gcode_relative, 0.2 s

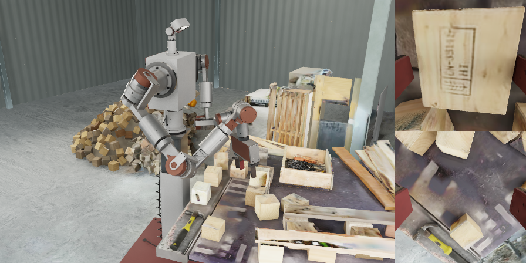R 472 -320 265, 13 12 -98, 68 -73 0, 84. L 351 138 89, 13 14 -98, -2 -99 -14, 84. Base. Head 0 57. Camera 682 -1697 950, -29 89 -34, 95 31 0

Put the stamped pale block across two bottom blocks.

T2 G91 G1 X0.0 Y0.4 Z-0.2 A-0.7 B0.0 C-0.4 S84.0
